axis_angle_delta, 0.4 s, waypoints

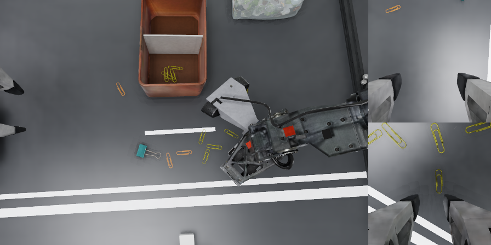R -53 -137 42, 1 0 -100, 63 -77 0, 25. L 19 257 184, 3 -51 -86, -100 -8 1, 56. Camera -130 6 714, 21 -2 -98, -6 -100 1

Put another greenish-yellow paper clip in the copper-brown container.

right position: 0.9 -0.8 -2.1; rotation: -0.07 -0.03 1.00 2.5; gripper: 2.3
left position: 0.0 0.0 0.0; rotation: 0.41 -0.37 -0.84 0.1; gripper: 5.7
